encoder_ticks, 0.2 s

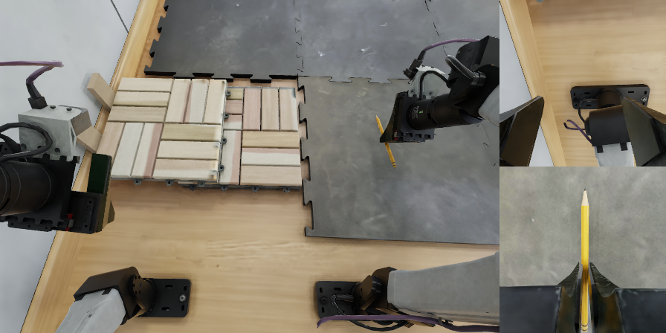R joints -19 97 67 -37 -15 -14, 349 -315 80, 45 12 -89, -1 -99 -13, 6. L joints 13 54 67 -83 2 19, 137 270 206, 33 5 -94, -9 -99 -8, 86. Camera 58 3 560, 40 1 -92, 1 -100 -1
1827,3148,2808,1632,1877,1891,6,2198,2666,2808,1103,2066,2264,86

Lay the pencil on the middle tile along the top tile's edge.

1907,3072,2793,1687,1912,1992,0,2179,2683,2807,1161,2134,2267,87
